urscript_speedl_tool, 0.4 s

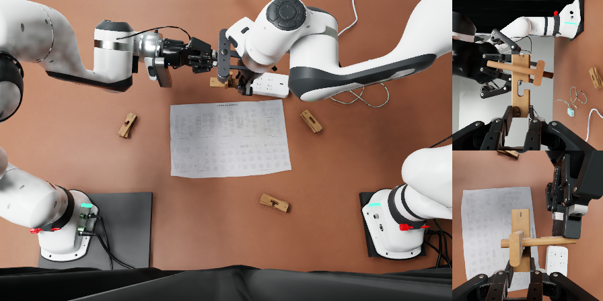R 48 801 485, -20 97 17, 3 -16 99, 27. L -4 786 547, 99 0 -16, 0 100 -3, 27. Camera 1102, 1 94 33, 100 -1 0

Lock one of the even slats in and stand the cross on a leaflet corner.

speedl(in_tool([0.000, 0.003, -0.004, 0.05, -0.01, 0.01]), a=5) # right
rq_move(255) # right
speedl(in_tool([0.002, 0.000, 0.000, 0.00, 0.00, 0.00]), a=5) # left
rq_move(254) # left
